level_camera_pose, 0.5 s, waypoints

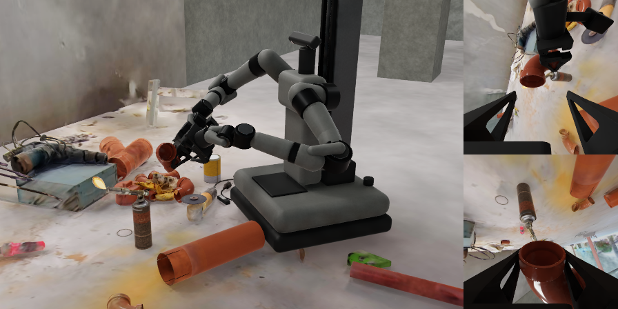R -218 658 1700, -55 72 -42, 41 -21 -89, 66. L -159 566 1604, -67 52 52, 63 77 4, 89. Camera 974, 0 34 94, 100 0 0
R446665675445572458541479411066 L460641651433552552563577504089

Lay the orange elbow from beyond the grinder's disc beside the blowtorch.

R446665675445572458541479411025 L458639650429549551561579510089
